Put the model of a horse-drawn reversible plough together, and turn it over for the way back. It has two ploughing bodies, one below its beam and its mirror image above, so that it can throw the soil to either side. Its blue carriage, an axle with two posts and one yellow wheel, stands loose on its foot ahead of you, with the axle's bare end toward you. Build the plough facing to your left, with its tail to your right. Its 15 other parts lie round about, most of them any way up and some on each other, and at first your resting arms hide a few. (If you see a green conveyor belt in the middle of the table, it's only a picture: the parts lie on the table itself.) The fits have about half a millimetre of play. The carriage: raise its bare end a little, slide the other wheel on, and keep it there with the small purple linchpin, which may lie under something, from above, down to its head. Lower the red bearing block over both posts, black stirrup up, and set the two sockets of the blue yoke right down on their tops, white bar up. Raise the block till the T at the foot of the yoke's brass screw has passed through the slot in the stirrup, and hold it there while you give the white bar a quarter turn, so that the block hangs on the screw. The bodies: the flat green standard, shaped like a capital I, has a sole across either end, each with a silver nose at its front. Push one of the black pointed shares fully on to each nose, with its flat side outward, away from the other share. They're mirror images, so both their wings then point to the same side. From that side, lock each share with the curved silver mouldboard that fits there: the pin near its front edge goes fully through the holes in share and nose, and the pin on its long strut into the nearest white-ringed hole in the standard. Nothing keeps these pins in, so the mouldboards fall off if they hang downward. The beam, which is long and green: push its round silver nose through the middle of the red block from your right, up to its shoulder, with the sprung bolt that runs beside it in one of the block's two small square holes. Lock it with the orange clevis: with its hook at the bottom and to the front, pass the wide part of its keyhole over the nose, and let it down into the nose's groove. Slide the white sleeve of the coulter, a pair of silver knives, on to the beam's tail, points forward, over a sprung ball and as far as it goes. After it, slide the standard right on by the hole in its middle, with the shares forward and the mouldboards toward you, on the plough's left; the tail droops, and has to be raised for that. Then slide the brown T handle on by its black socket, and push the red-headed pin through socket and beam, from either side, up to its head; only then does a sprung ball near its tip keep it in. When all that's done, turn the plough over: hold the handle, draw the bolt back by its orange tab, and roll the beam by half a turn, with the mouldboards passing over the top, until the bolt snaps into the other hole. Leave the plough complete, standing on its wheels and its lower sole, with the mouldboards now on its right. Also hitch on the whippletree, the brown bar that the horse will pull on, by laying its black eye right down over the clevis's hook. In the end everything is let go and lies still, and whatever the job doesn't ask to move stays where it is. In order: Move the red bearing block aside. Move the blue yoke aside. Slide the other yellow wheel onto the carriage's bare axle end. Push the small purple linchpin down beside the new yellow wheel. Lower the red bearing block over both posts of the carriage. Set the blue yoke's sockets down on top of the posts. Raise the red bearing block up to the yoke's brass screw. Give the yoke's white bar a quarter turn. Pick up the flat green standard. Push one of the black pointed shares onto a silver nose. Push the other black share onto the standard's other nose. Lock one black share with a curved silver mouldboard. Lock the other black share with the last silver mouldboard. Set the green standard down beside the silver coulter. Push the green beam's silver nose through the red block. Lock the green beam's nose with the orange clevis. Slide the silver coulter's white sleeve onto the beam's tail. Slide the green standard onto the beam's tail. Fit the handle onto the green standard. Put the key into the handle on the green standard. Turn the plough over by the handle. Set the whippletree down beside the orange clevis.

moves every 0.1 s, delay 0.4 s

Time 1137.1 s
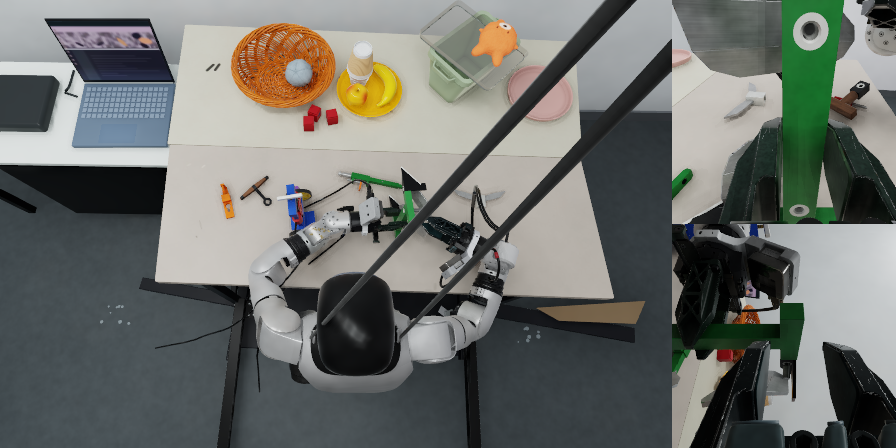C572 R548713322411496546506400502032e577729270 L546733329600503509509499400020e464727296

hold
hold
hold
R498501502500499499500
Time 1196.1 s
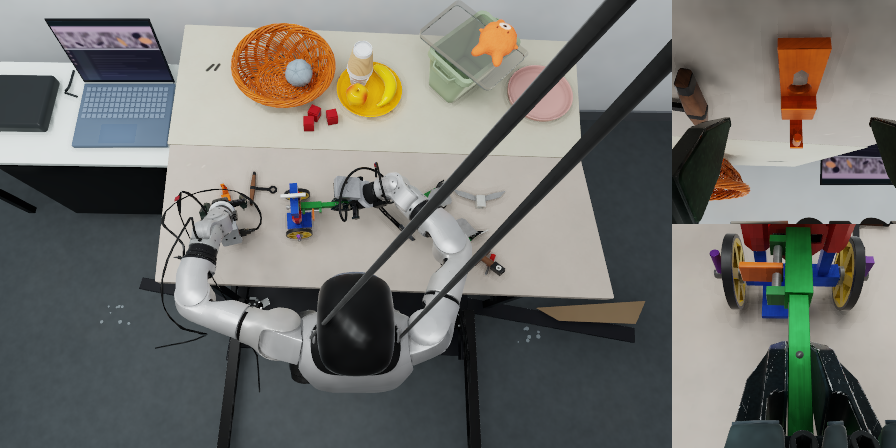C572 R498743340424565497494498600011e558702304 L429755348484577561403499475080e433703279

hold
hold
L502502501501500500460
L502503503501500500460
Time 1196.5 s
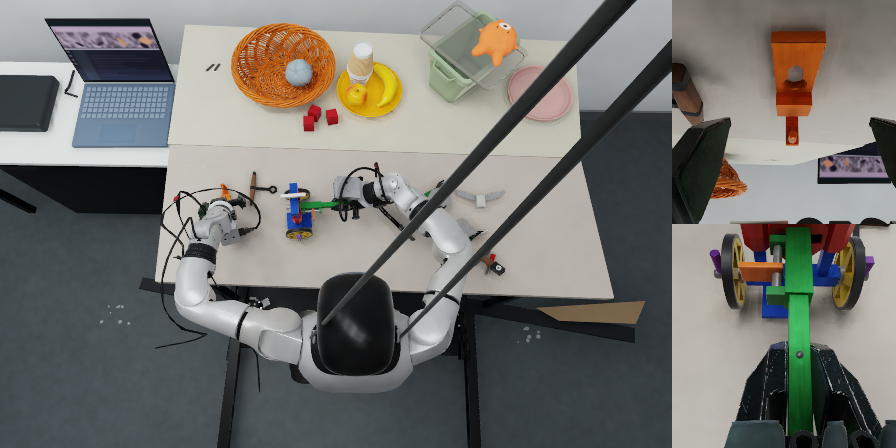C572 R498743340424565497494498600011e558702304 L429755348483577561403499474080e433703279

L501505504501500501471
L499507505500500501490
L496506505
L496506505
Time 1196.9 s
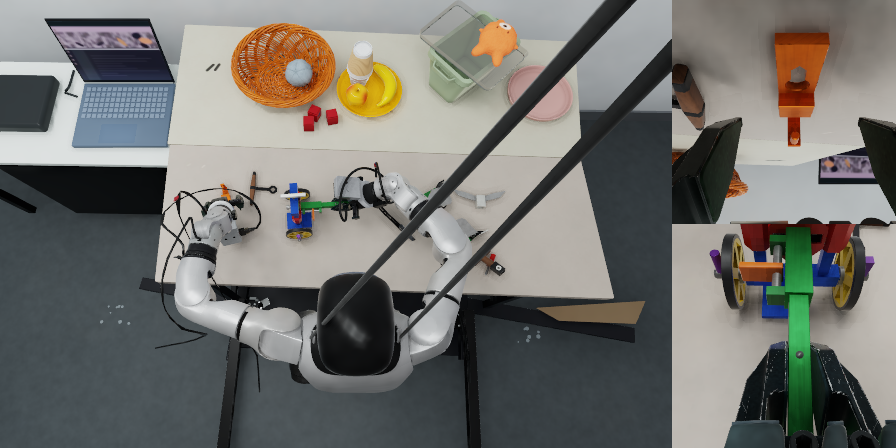C572 R498743340424565497494498600011e558702304 L429755348483577561403500474067e433703279

L496507504
L497508504
L496507504
L496506505
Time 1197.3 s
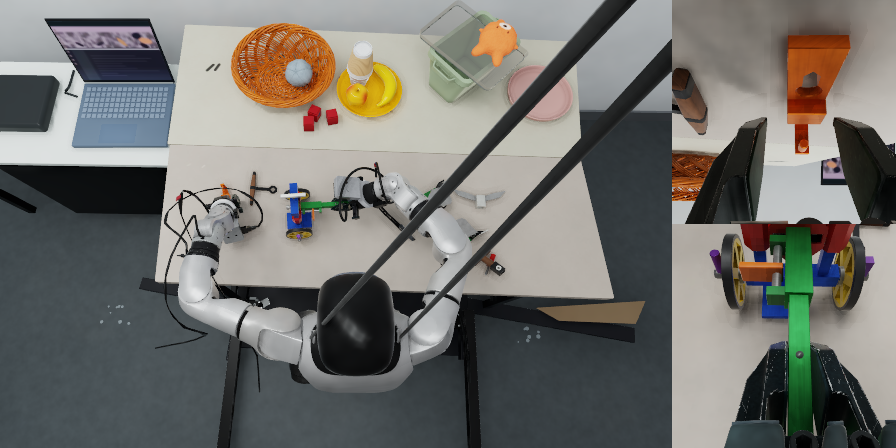C572 R498743340424565497494498600011e558702304 L430757350484577562403500475038e434705280

L497504503500500501462
L497503501500500501462
L498501499500500501476
L498501499500500501479
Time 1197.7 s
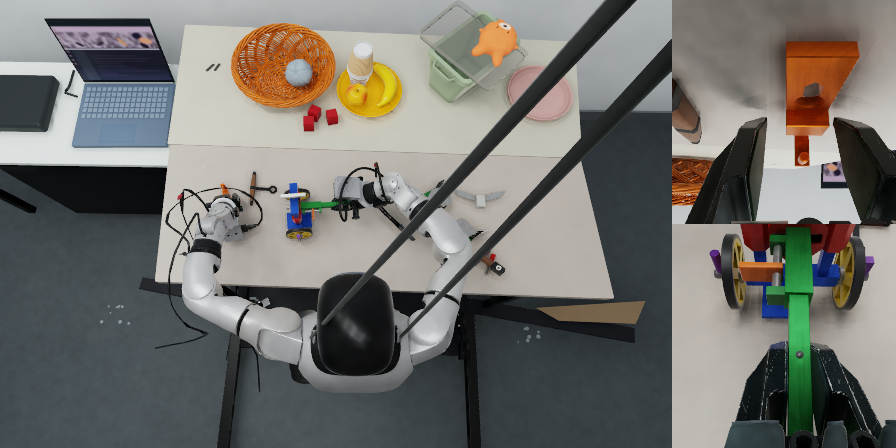C572 R498743340424565497494498600011e558702304 L429759352484577562403500474038e436706282

L499501499500500501479
L498501499500499501479
L498501499
L499501499
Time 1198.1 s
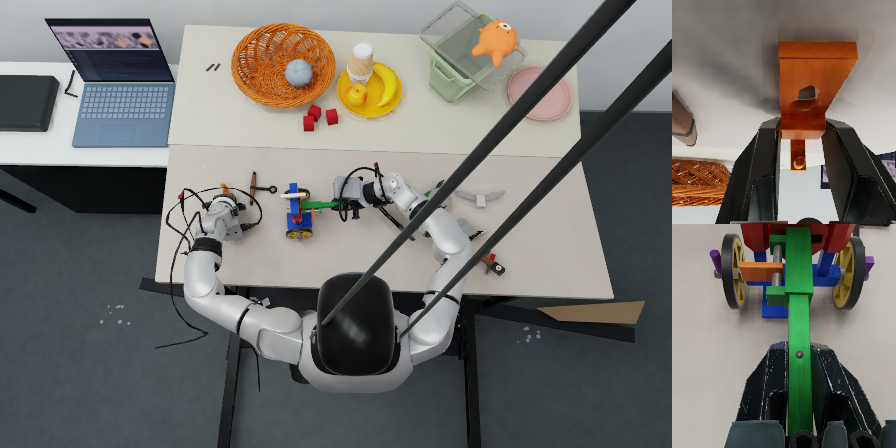C572 R498743340424565497494498600011e558702304 L429760353484577562403500474022e436707283

hold
hold
hold
hold
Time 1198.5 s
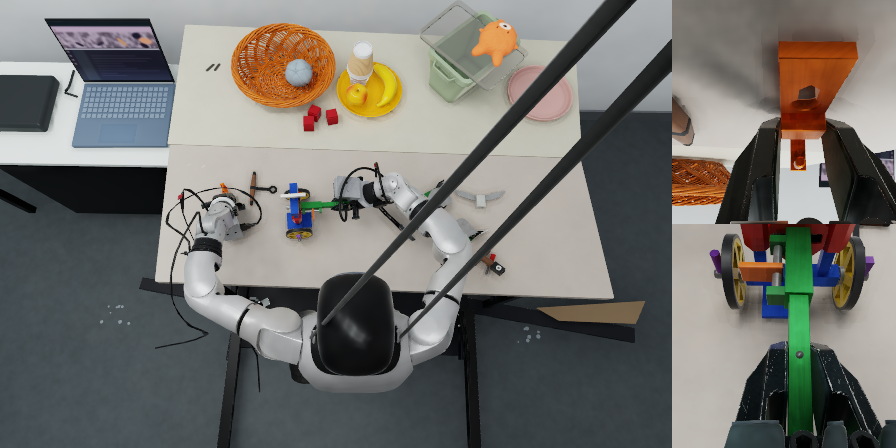C572 R498743340424565497494498600011e558702304 L428759353483576562404500474022e436707283

R499500502499497499490 L501488498498499498490
R498500504499494499490 L503474497497498497490
R497501506499492500490 L512471494492491487490
R498501507499491500490 L521476493488484478490
R500500505500494499490 L527484490483480471490
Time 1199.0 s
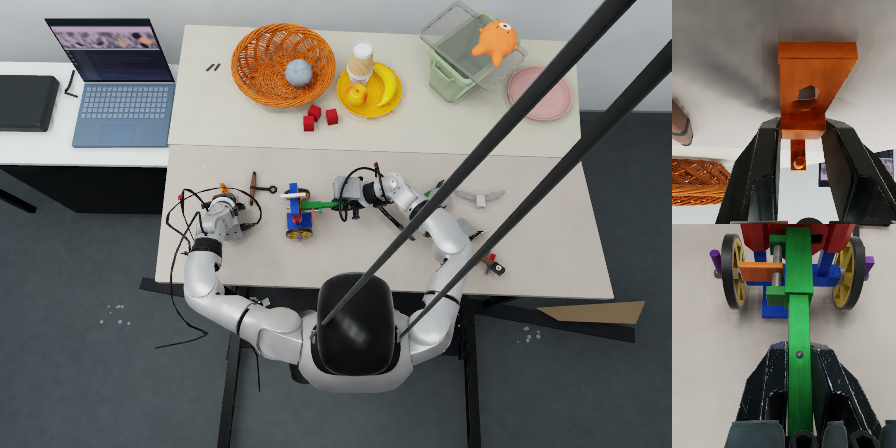C572 R498743340424565496494498600011e557702304 L428759353482576562404499473022e436706283

R502499503501497498490 L527487488482479470490
R504499501 L528488488483479470490
L528488489483479470490
L529488490484479469490
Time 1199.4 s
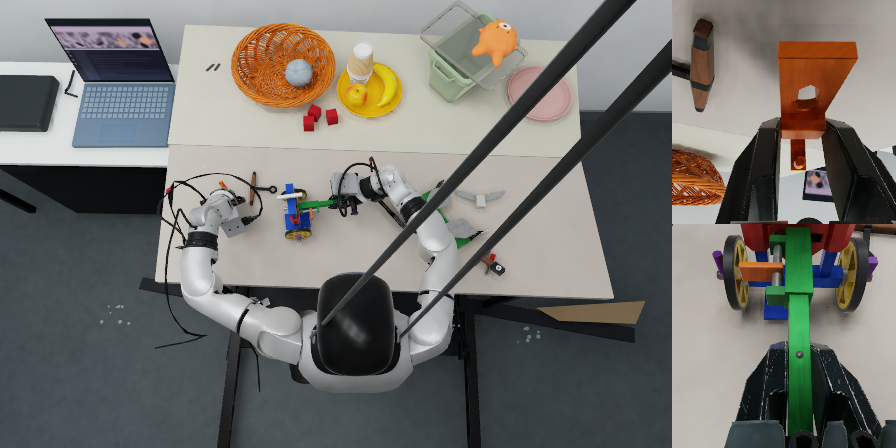C572 R496744341424564488485501599011e551704306 L431751350486585551408509461022e437703285

L529488491484478469490
L528489491484478470490
L529491492484478470490
L528493492484478470490
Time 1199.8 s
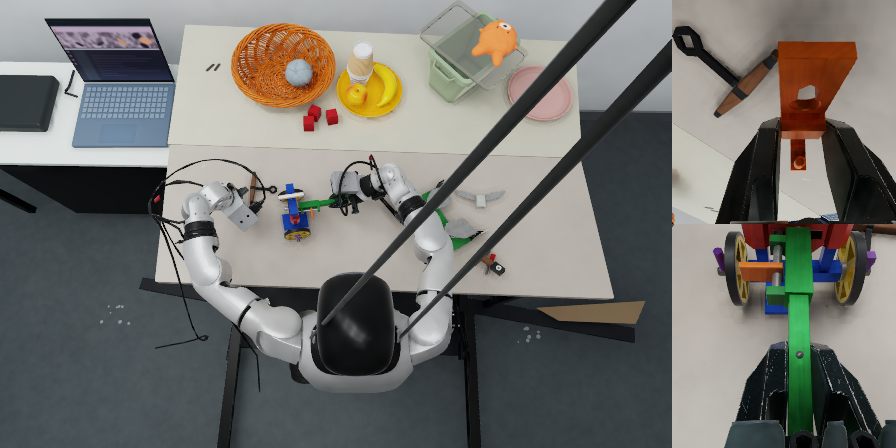C572 R497743342425565487484501599011e549704306 L439749345504595529429524434022e440702290

L529494493484478470490
L531495494484479470490
L531496494484478470490
L531495494485478470490e491505488
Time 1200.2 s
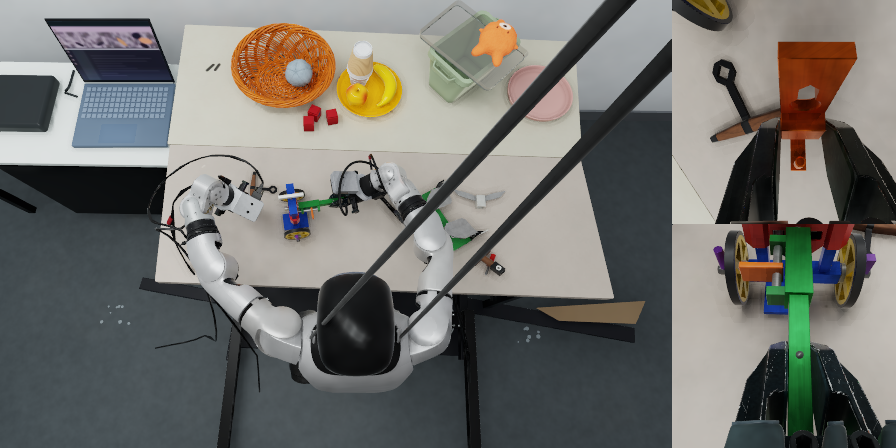C572 R497743342425565487483500599011e549704306 L447747341530594514459526413022e442704292

L530494494485478470490e490504486
L531495497488483476490
L533497499491489482490
L522494502497495491490
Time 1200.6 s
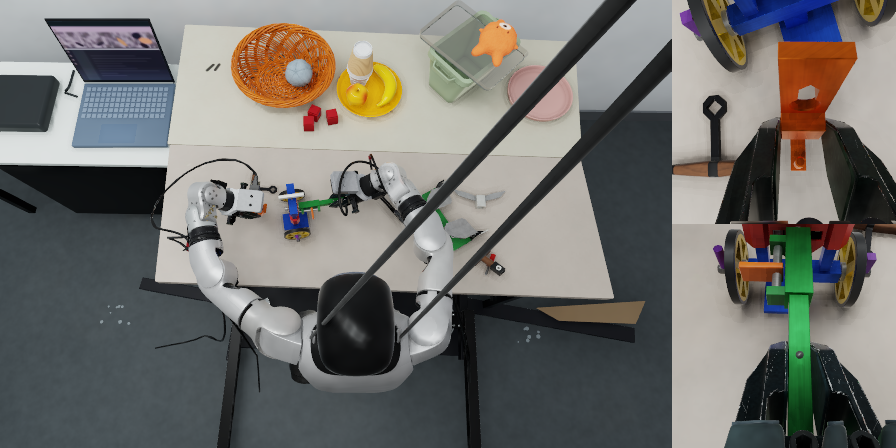C572 R497743342425565487483500599011e549704306 L456748337557582508493515401022e441708290

L511494503499498495490
L504495503
L503496503
L503495503
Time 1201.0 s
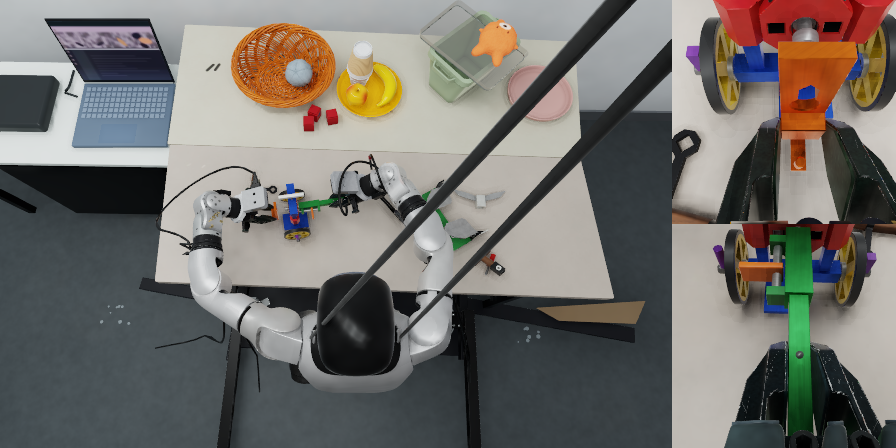C572 R497743342425565487483500599011e549704306 L466748336574567510514500401022e438710286

L503495503
L503496502
L502497501
L501498501
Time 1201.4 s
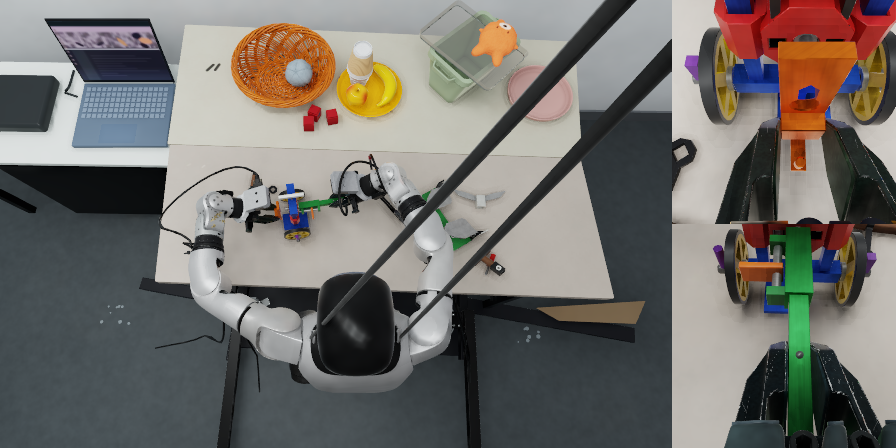C572 R497743342425565487483500599011e549704306 L467747336575566511516498401022e438710285

hold
hold
hold
hold
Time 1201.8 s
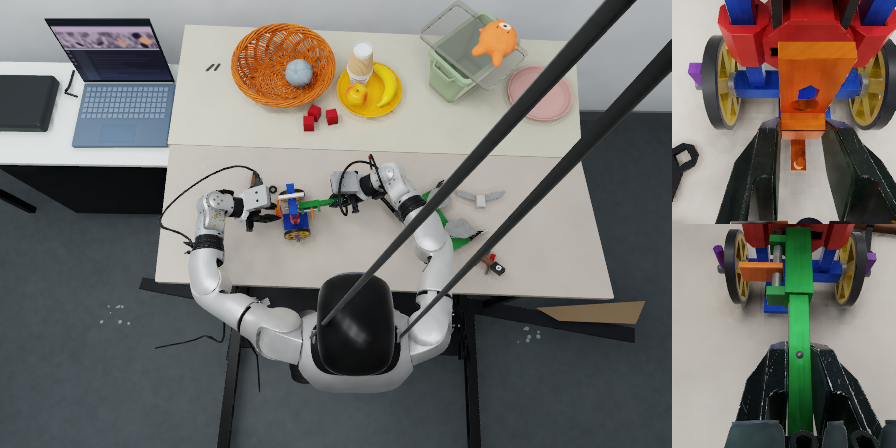C572 R497743342425565487483500599011e549704306 L468747336575565511516499401022e438710286

L503500499501499500490
L505499499
L505499498
L502500499
hold
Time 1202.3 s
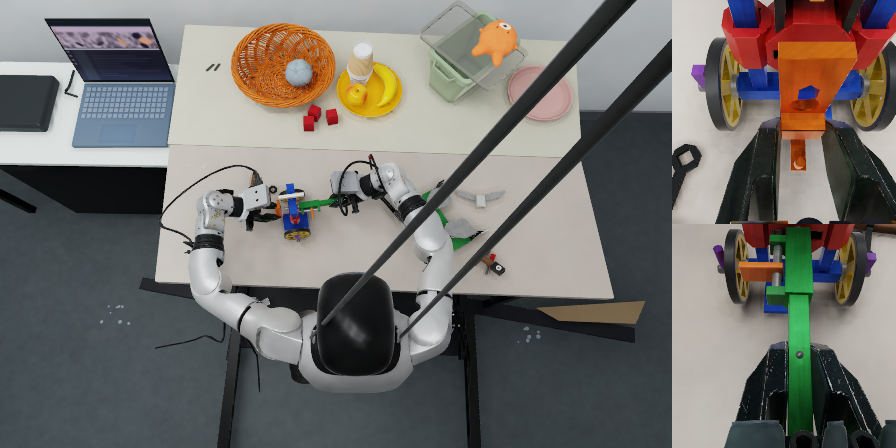C572 R497743342425565487483500599011e549704306 L468746337575565512516499401022e438710286

hold
hold
L500501499
hold
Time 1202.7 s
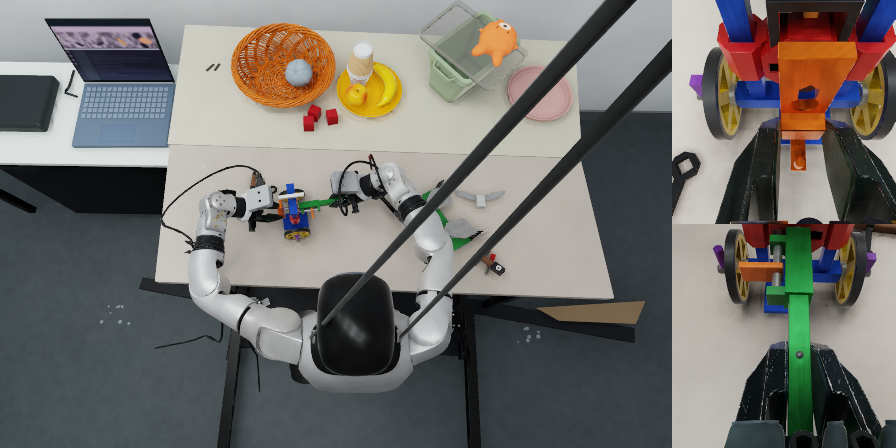C572 R497743342425565487483500599011e549704306 L469746336576564512516500401022e438710285

L502500500
L503500500
L503500500
L504500500
L503501500
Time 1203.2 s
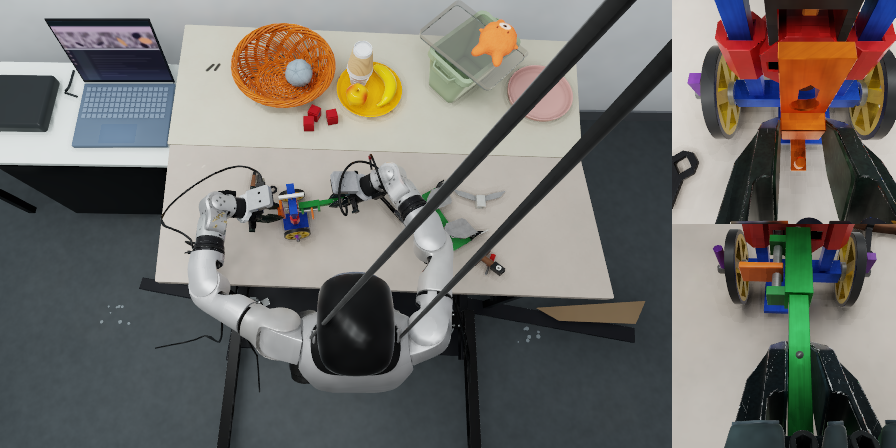C572 R497743342425565487483500599011e549704306 L469746336575564512516500401022e438710285

L503501500
L503501500
hold
hold
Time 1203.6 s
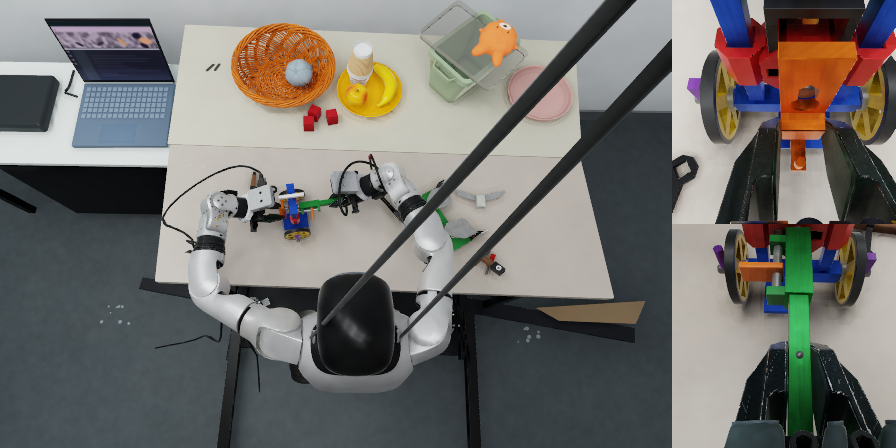C572 R497743342425565487483500599011e549704306 L470746336575564513517500401022e438710285

hold
L504501500
L507501500501500501490
L506501500
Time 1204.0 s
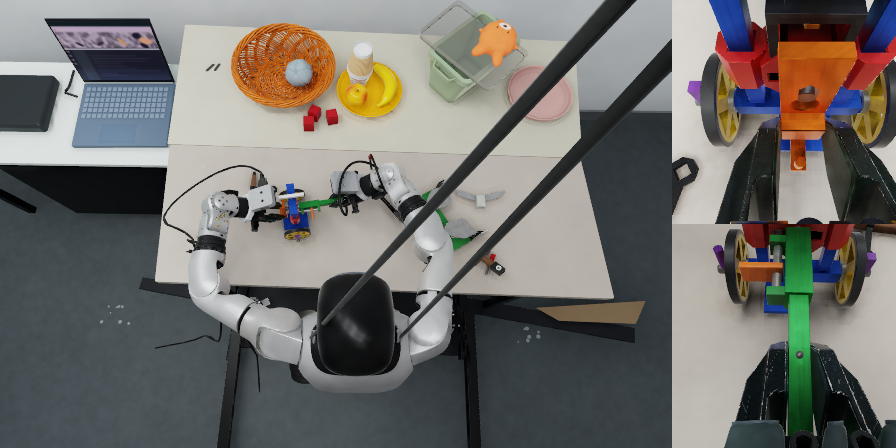C572 R497743342425565487483500599011e549704306 L470746337575564513517500401022e438710285

L505500500
L503500500
L504501500
L506501501
L505500500
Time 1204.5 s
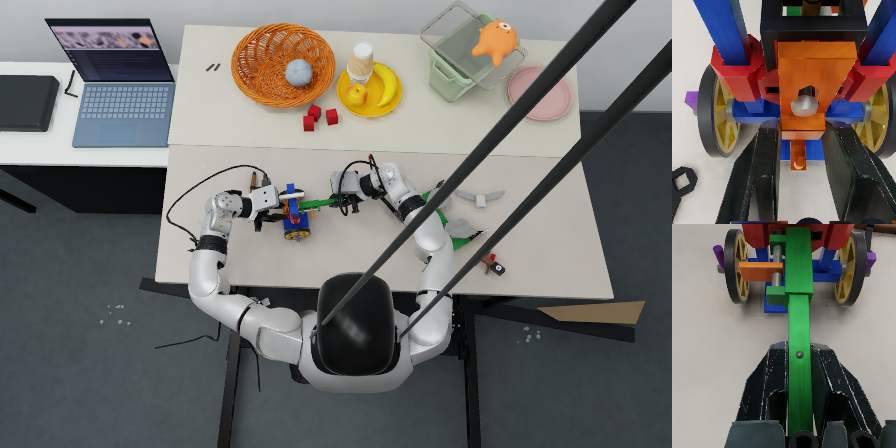C572 R497743342426566487483500599011e549704306 L472746337575565514517501401022e437710284

L504500500
L503500500
L503500500
L503500500
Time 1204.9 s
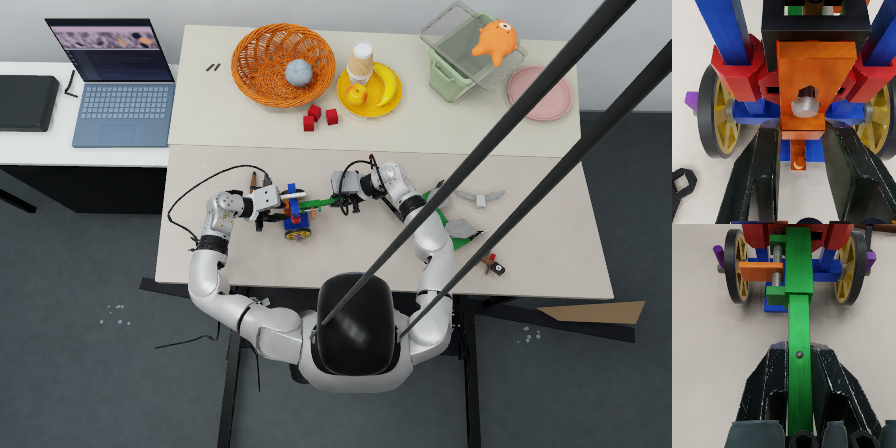C572 R497743342426566487483500599011e549704306 L473746337575565514518501402022e437710284

L503500500
L503500500
L500500500500500500490
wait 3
L502500500
L503500500
L504500501500501500490
L506500501
L507499500500502500490
L507499500
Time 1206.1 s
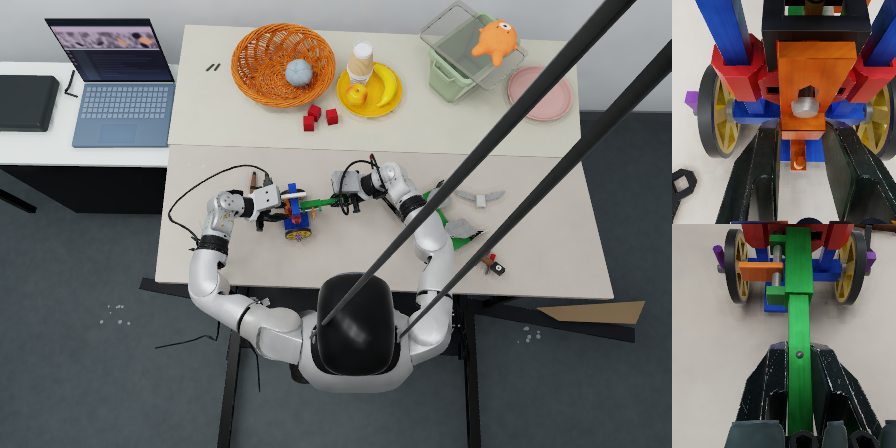C572 R498743342426566487484500599011e549704306 L473746337574565514518501402022e437710285

R498500499 L507499500
R498500499 L507500499
R497500499 L506500499
R497500499 L506500499
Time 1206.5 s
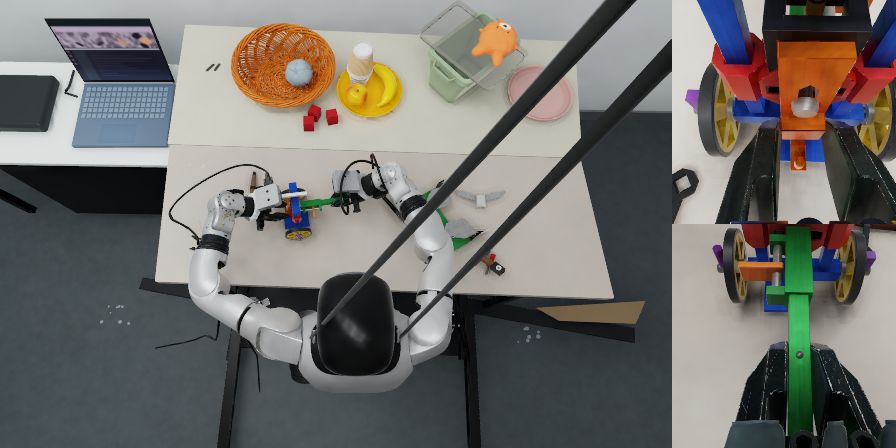C572 R498743342426566488484500599011e549704306 L473746338574566515519501402022e438709285

L506500499
L506500499
R498500500 L506500499
L505500499
R498500499 L507499499500503500490
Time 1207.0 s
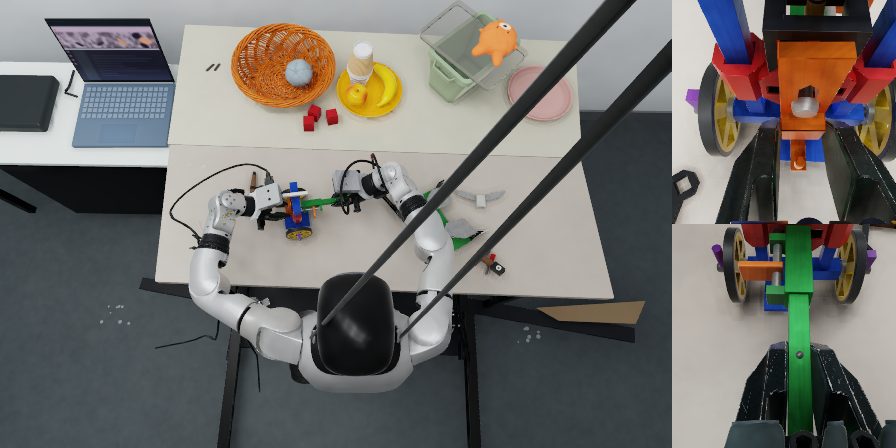C572 R498743342426566488485501599011e549704306 L474746338574566515519501402022e438709285

R498499499 L508499500500503500490
R497500499 L509499501500503501490
R497500498 L510499501500504500490
R496499498 L509499500500504500490
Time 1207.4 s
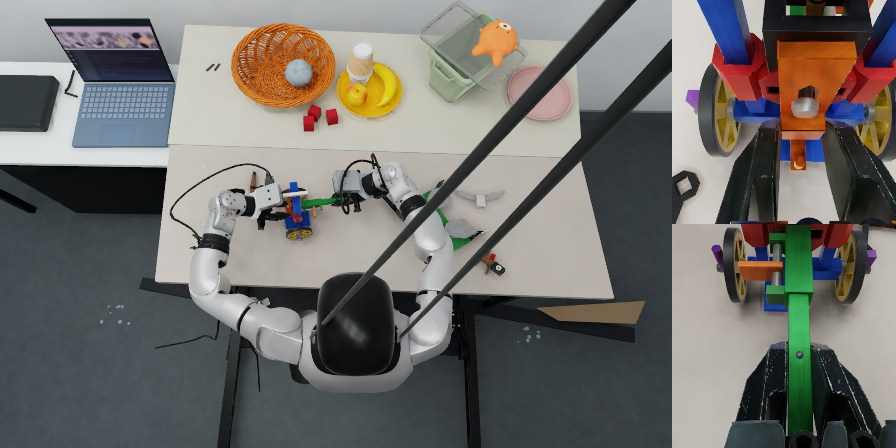C572 R498743342426566488485501599011e549704306 L474746338574566515519501402022e438709285

R495499497 L508500499500503499490
R494499497 L507500499500503499490
R494499497 L507499499500503499490
R494498497 L507499498
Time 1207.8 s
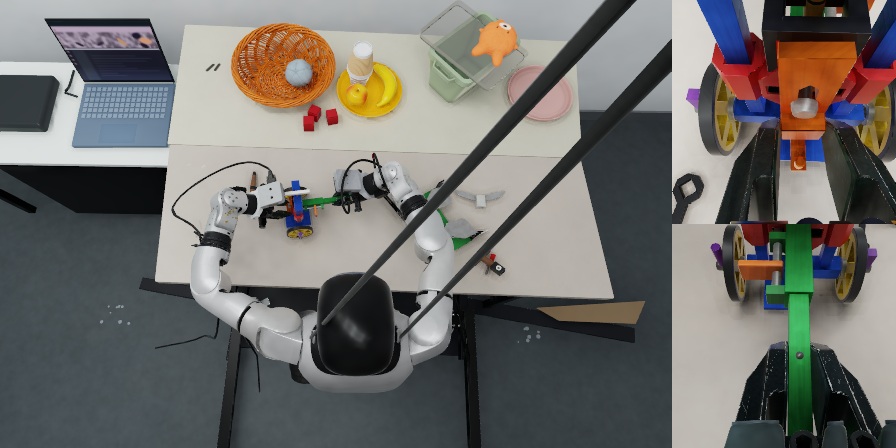C572 R499744343426567489486500599011e549704306 L474746339572567514518501402022e438709286

R494498497 L507499498500503499490
R494498496 L507500498500503499490
R494498496 L507500498500503499490
R494498496 L505499498500503499490
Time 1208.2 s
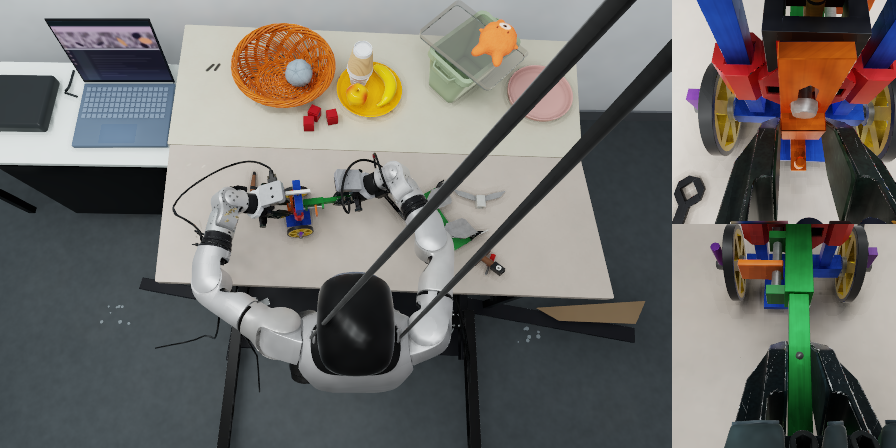C572 R499744343426567490486500599011e550704306 L475746339572568514518501402022e439709287

R494498497500498502490 L504499498500503499490
R494498497500498502490 L502499499500504499490
R494498496500498502490 L501499499500504499490
R495498497 L500500499500504500490
R495498496 L499499499
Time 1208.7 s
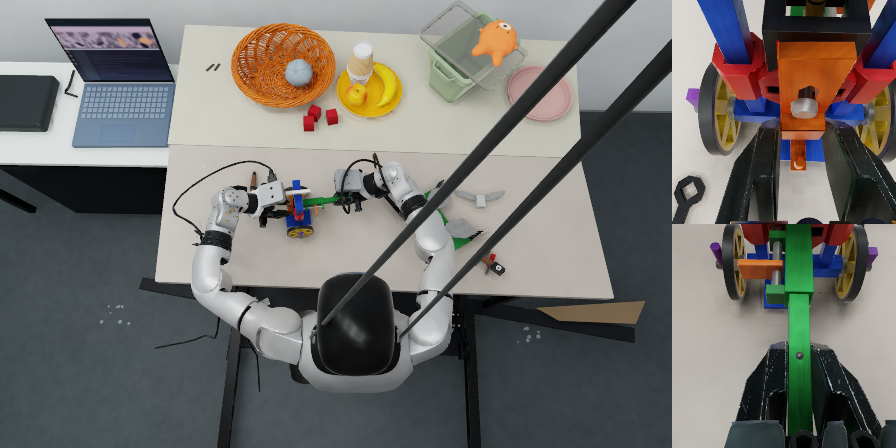C572 R499744343427567490486500599011e550704306 L475746339572568514518501402022e439709287

R497498497 L499499500
R496498496 L498499500
R498498497 L499501501
R498498497 L500502501
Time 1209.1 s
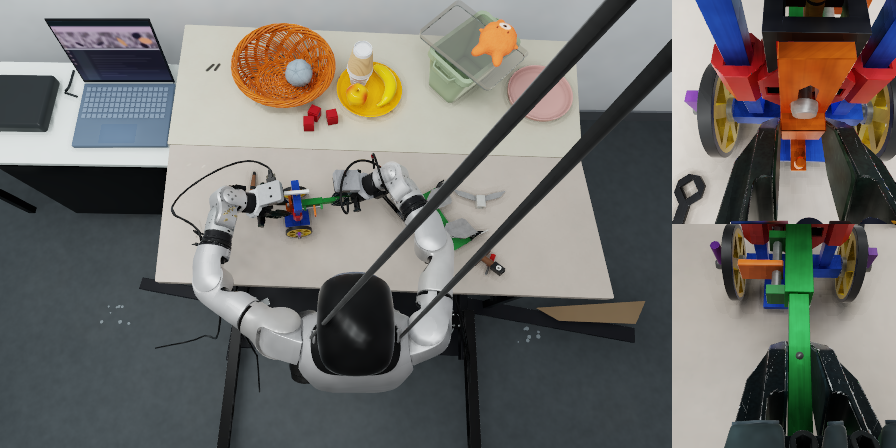C572 R498744343426567490486500599011e549704306 L474746339573568512516500401022e439709287

R498498498 L500503501
R499498498 L500503500
R499498499 L500505500
L500507500
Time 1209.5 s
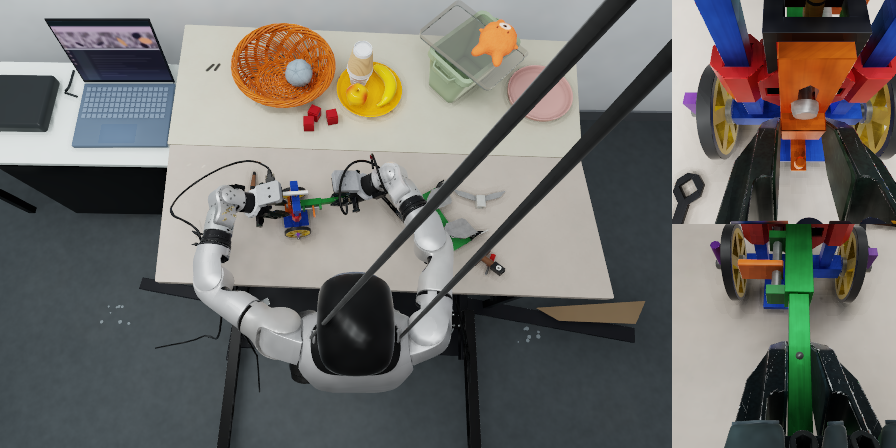C572 R498744343426567490486500599011e549704306 L473746339573567510514500401022e439709288

L499510500
L499512500
R499498499 L498511500e501499502
R498498499 L498510499e500498501
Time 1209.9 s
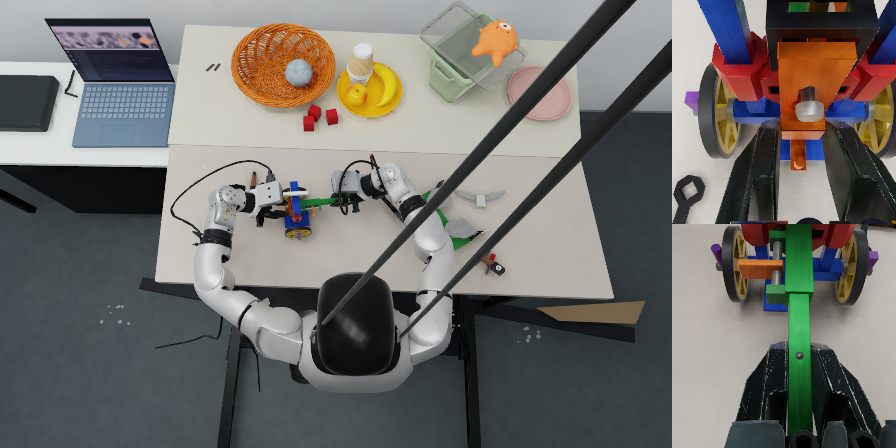C572 R498744343426566489485500599011e549704306 L473746339573567510513500401022e440710288

R498499499 L498510498498499502490
R498499500 L497510499498498502490
R498499500 L497509499498498502490
L497509499498498502490
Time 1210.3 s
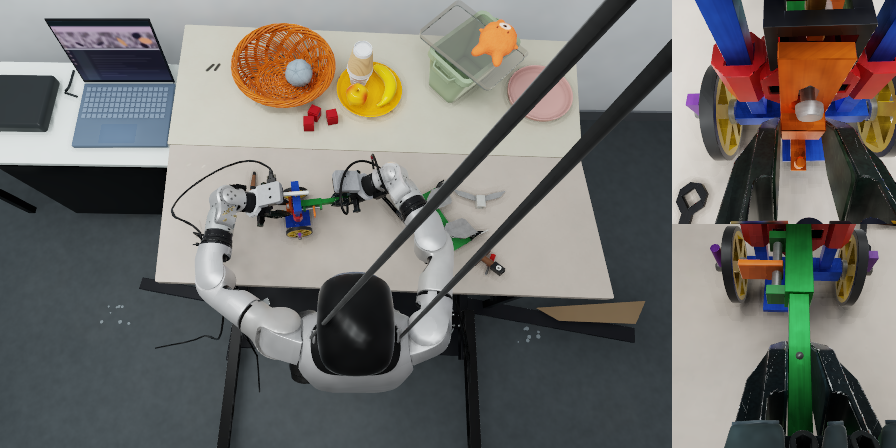C572 R498744343426566489486500599011e549704306 L474747339574566510511502401022e440710288

L497509499498498502490
L497509499498498502490
L497507499498498502490
L496506499498498502490
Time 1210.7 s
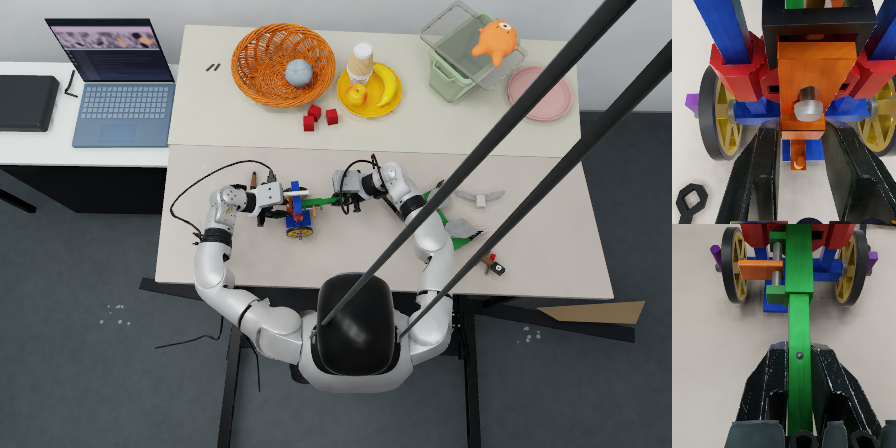C572 R498744343426566489486500599011e549704306 L474747339575566510511502401022e440709288

L496504499498498502490
L496502499498498502490
L496500499498498502490
L496499499498498502490
L497500500
L498502501
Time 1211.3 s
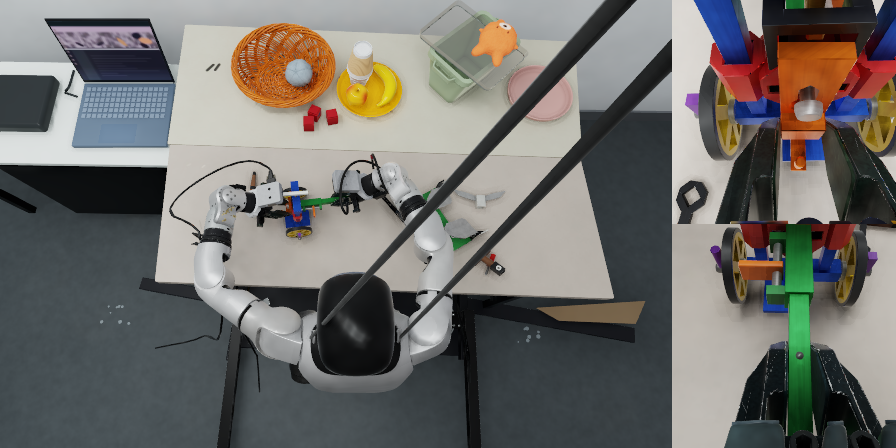C572 R498744343426566489486500599011e549704306 L474747339574566510512502401022e440709288

L498503501
L498503501
L498505501
L498507501
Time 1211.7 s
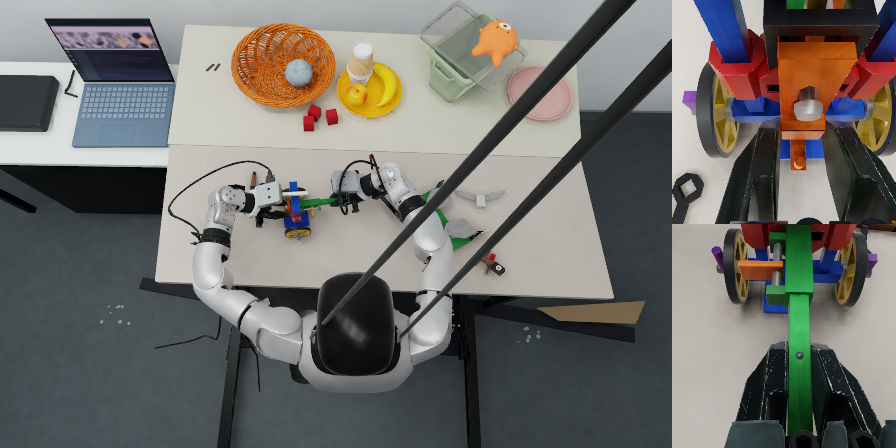C572 R497744342425565489485500599011e549704306 L473747338573568509513500401022e439708288

L498509502
L498510501
L498509501
L498508500
L498503502
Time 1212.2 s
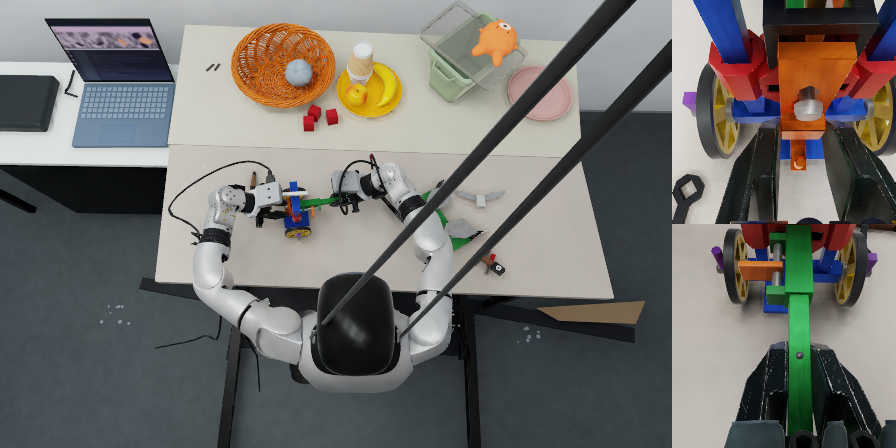C572 R497744343425566489485500599011e549704306 L473747338573567510512501401022e440709288

L498502502
L498502502
L498502502
L498501501
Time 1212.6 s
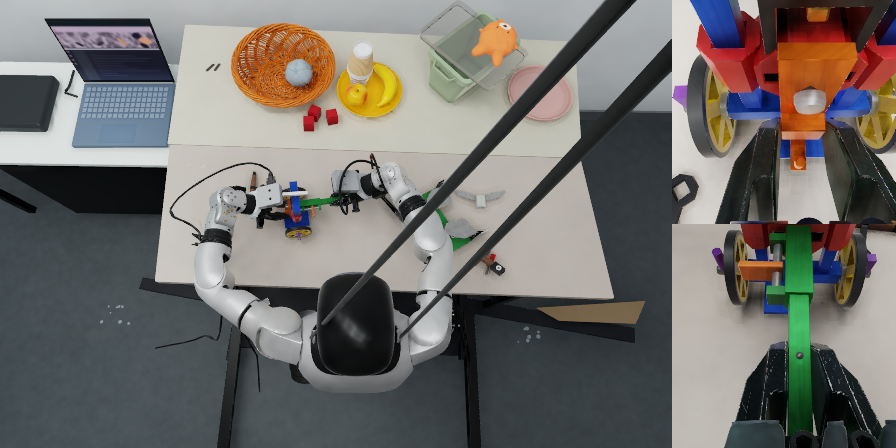C572 R497743343425566489485500599011e549704306 L473749338573568509512500401022e440709288

L498501501
L499501501500500501514
L498501501500500501507
hold
R504501503 L500498498
R504501504 L501498498
R504501503 L501498499
R503501503
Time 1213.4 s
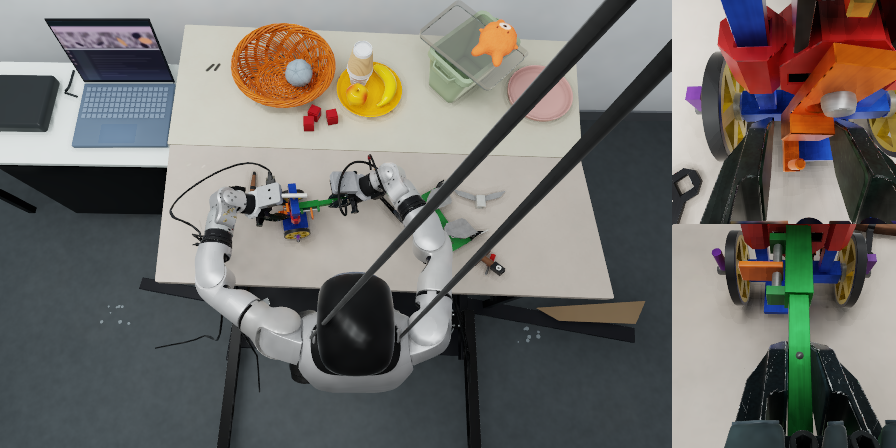C572 R496743342425565487483500599011e549704306 L472750339572569511514501401030e440710288

R503501502 L498499500
R502501502 L496500499
R502501502 L488502499
R501501501 L480503498
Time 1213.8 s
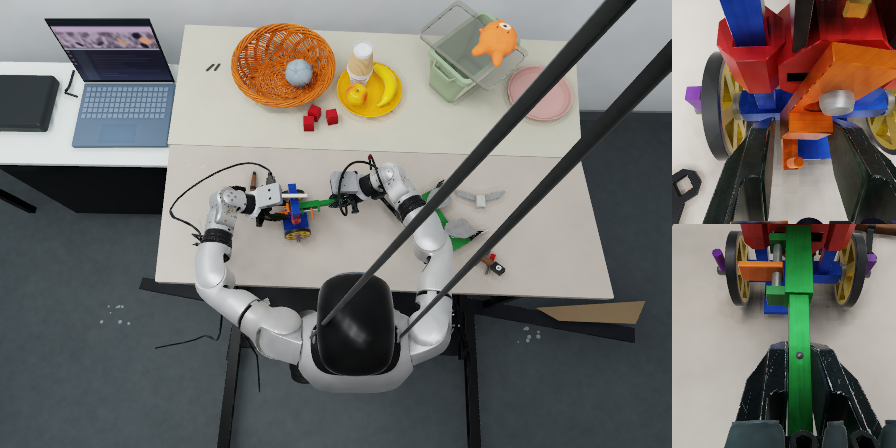C572 R497743342425565487483500599011e549704306 L472750339572569510514500401029e440710288

L475504498
L475504497
L484504498
L491503499
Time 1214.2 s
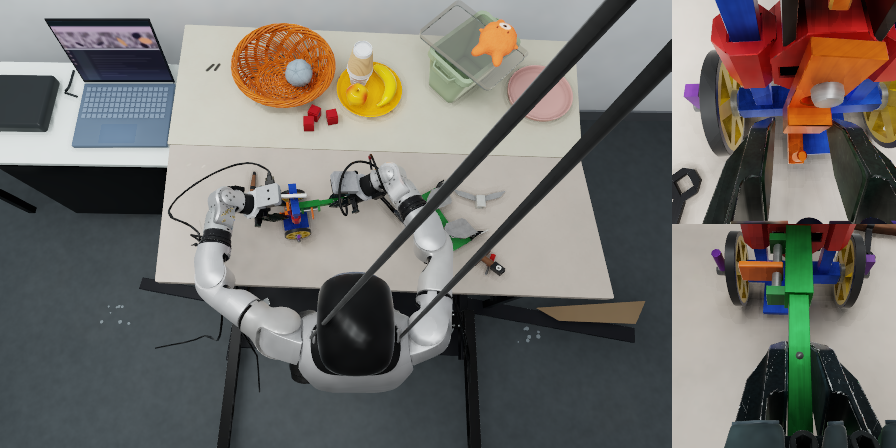C572 R497743342425565487483500599011e549704306 L471749338572569509512501401029e440710288

L497502499
L499502499
hold
hold
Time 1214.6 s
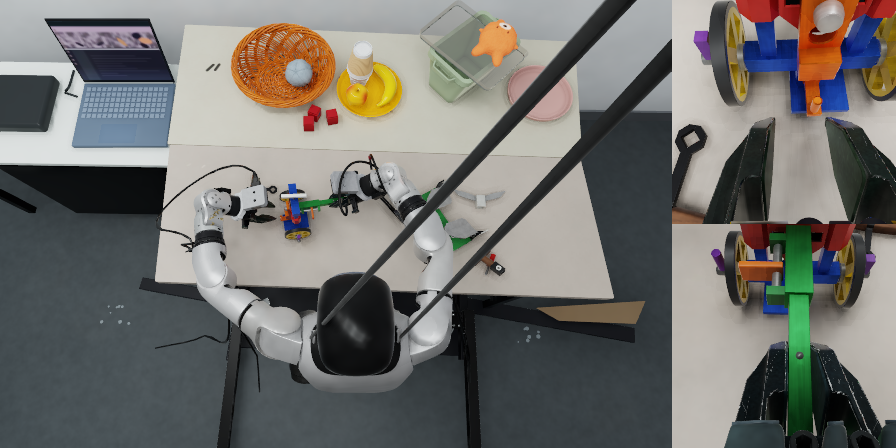C572 R497743342425565487483500599011e549704306 L464750338572568510513501401029e441710289

L499501499
hold
L489487493513500493540
L479473487526501485540
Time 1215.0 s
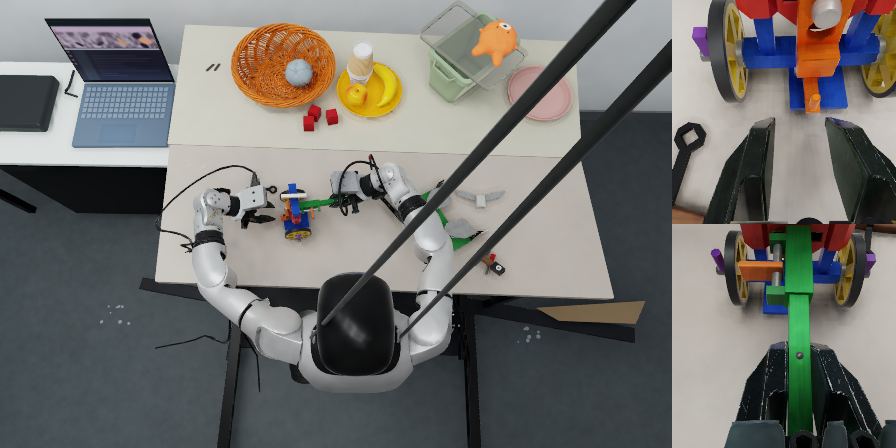C572 R497743342425565487484500599011e549704306 L464750338572568510513501401029e441710289

L475457485537501479539
L480449489541502476520
L481450488537493475508
L484453488533485473500
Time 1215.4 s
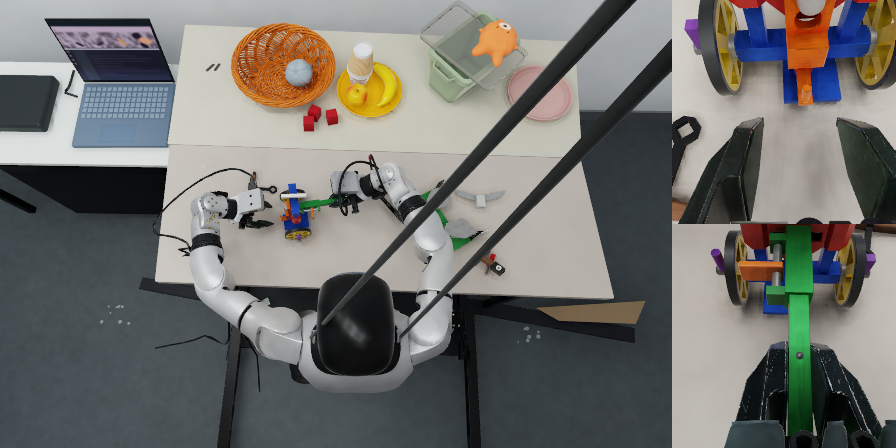C572 R497743342425565488484500599011e549704306 L460750335574566514513505401052e439711286

L495460487523478471500
L505461492516474469500
L514470494507471471500
L520475497502469472500
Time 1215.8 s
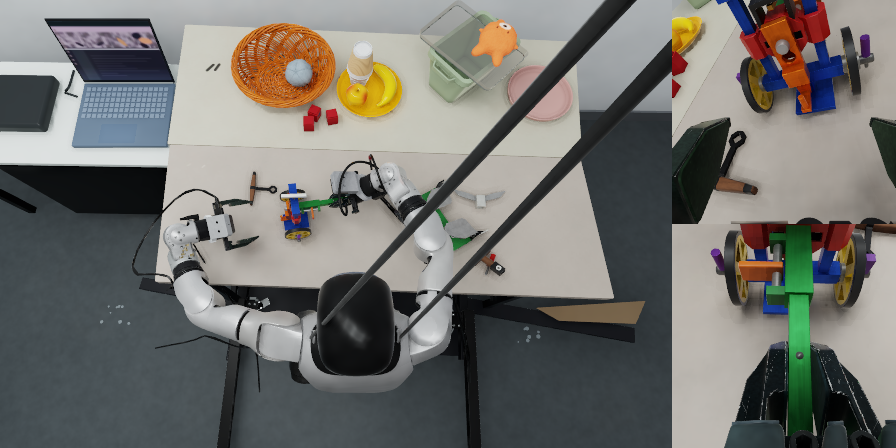C572 R497743342425565488484500599011e549704306 L453738329586534537523539411081e434713274

L526486498496467477500
L529494498492465480500
L533504498487465487500
L535511499483465491500
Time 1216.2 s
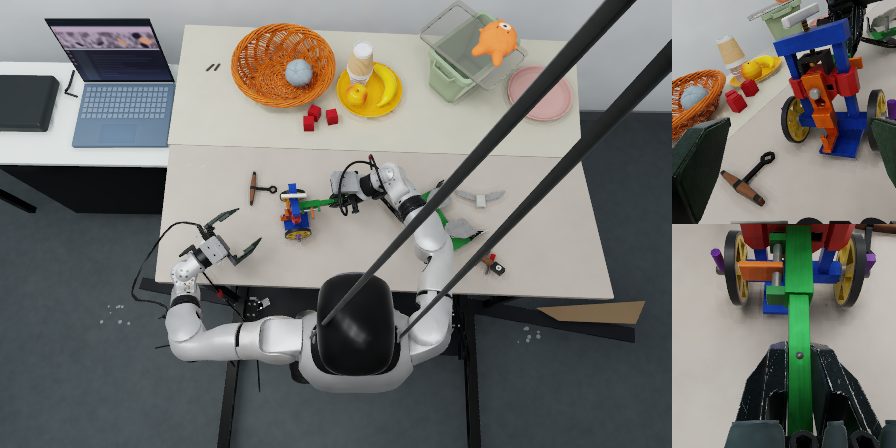C572 R497743342425565488484500599011e549704306 L453730325577504564558538428081e430710260

L537518500479466496500
L537524499475467498500
L537531495471469501500
L537536492467470502500
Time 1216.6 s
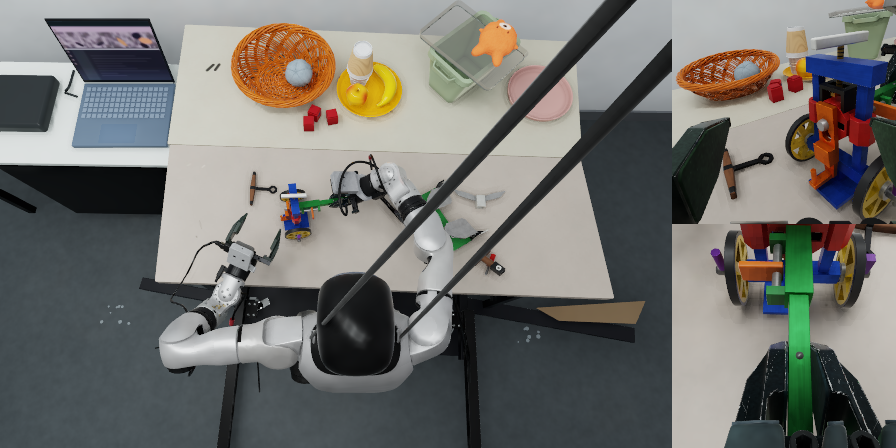C572 R497743342425565488484500599011e549704306 L462728326536497593593513465081e430704256

L525530489476483505500
L511520489485495507500
L495512492494498507500
L501505496
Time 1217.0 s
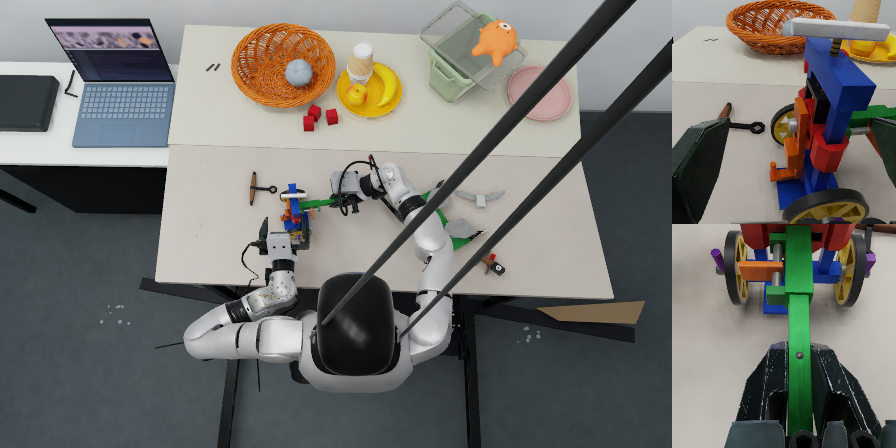C572 R497743342425565488484500599011e549704306 L474731330494518598600498507081e435723262

L502503497
L502502498
L501501498
hold
